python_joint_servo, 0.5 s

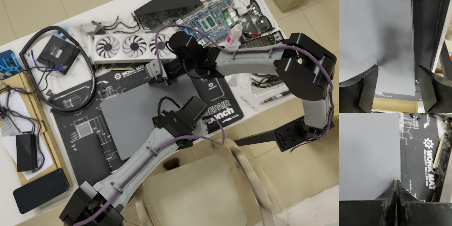R joints 39 126 77 14 -39 -35, 366 16 43, 10 89 -44, 98 -2 19, 0. L joints -67 122 95 -61 -6 34, 187 61 44, 11 1 -99, -98 18 -11, 63. Camera 106 67 812, 17 -8 -98, -42 -91 0
right.servo_j([0.685, 2.194, 1.349, 0.250, -0.682, -0.613])
right.gripper.move(0.000)
left.servo_j([-1.165, 2.123, 1.661, -1.069, -0.104, 0.588])
left.gripper.move(0.063)

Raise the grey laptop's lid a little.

right.servo_j([0.683, 2.200, 1.345, 0.199, -0.679, -0.620])
left.servo_j([-1.137, 2.100, 1.813, -1.192, -0.161, 0.629])
left.gripper.move(0.060)
